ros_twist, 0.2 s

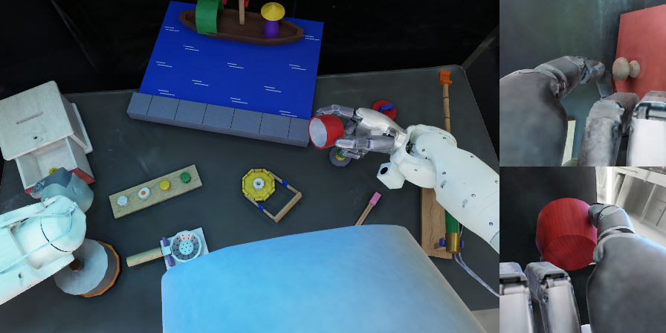R 452 -139 187, -26 93 26, -84 -35 41, 59, tips -49 -62 202, -47 -133 201, -20 -77 98, -1 -80 91, 17 -86 81. L 413 416 54, 15 63 -77, 96 -28 -4, 0, tips -37 94 187, -38 99 187, -20 75 101, 0 78 94, 18 84 83. Camera 173 44 791, 36 -4 -93, -11 -99 0

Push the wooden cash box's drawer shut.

right_twist: {linear: {x: 0.000, y: 0.000, z: 0.000}, angular: {x: 0.00, y: 0.00, z: 0.00}}
right_gripper: {position: 0.016}
right_thumb: {thumb_x: 0.000, thumb_y: 0.000, thumb_z: 0.000}
right_index: {index_x: 0.000, index_y: 0.000, index_z: 0.000}
right_middle: {middle_x: 0.000, middle_y: 0.000, middle_z: 0.000}
right_ring: {ring_x: 0.000, ring_y: 0.000, ring_z: 0.000}
right_little: {little_x: 0.000, little_y: 0.000, little_z: 0.000}
left_twist: {linear: {x: 0.026, y: 0.012, z: -0.042}, angular: {x: 0.00, y: 0.00, z: 0.01}}
left_gripper: {position: 0.000}
left_thumb: {thumb_x: 0.000, thumb_y: 0.000, thumb_z: 0.000}
left_index: {index_x: 0.000, index_y: 0.000, index_z: 0.000}
left_middle: {middle_x: 0.000, middle_y: 0.000, middle_z: 0.000}
left_ring: {ring_x: 0.000, ring_y: 0.000, ring_z: 0.000}
left_little: {little_x: 0.000, little_y: 0.000, little_z: 0.000}
